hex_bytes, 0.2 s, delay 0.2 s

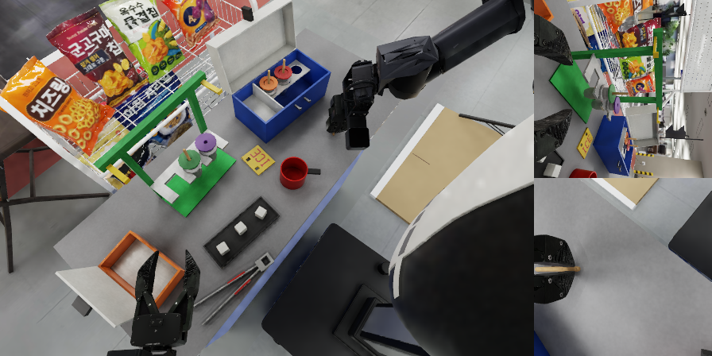R 206 690 483, -1 98 21, -100 0 -3, 6. L -194 570 95, -6 17 98, 100 0 6, 61. Camera 704, 0 91 42, 100 0 0

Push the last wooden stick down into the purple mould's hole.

7F17EB7878027FE7FBFFF8008008008008008005C6
